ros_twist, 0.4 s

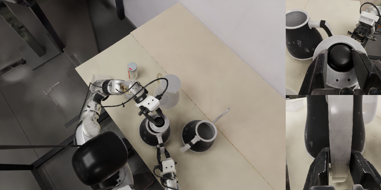R 213 -73 94, 38 88 -27, 92 -40 -2, 23. L 256 18 239, 12 -87 -47, -99 -14 0, 29. Camera 102 -88 996, 21 29 -94, 81 -59 0

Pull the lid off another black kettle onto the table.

right_twist: {linear: {x: -0.001, y: -0.002, z: -0.002}, angular: {x: 0.01, y: 0.00, z: 0.00}}
right_gripper: {position: 0.046}
left_twist: {linear: {x: -0.075, y: -0.131, z: 0.004}, angular: {x: -0.24, y: -0.14, z: -0.19}}
left_gripper: {position: 0.000}
